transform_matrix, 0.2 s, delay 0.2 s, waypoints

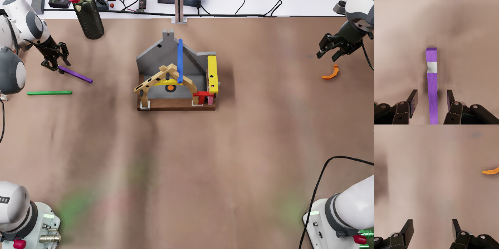R 533 -532 261, 0 25 -97, 2 -97 -25, 61. L 666 527 26, -12 -23 -97, 89 -45 0, 47. Camera -188 0 1147, 45 -2 -89, -1 -100 1
right matrix: 1.000 0.022 -0.003 0.533 0.022 -0.969 0.248 -0.532 0.003 -0.248 -0.969 0.261; gripper: 0.061
left matrix: 0.439 0.891 -0.118 0.666 0.861 -0.454 -0.229 0.527 -0.257 -0.001 -0.966 0.026; gripper: 0.047

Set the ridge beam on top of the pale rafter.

right matrix: 1.000 0.025 -0.006 0.533 0.025 -0.969 0.247 -0.533 0.001 -0.247 -0.969 0.261; gripper: 0.060
left matrix: 0.438 0.891 -0.117 0.666 0.861 -0.454 -0.232 0.525 -0.260 0.001 -0.966 0.018
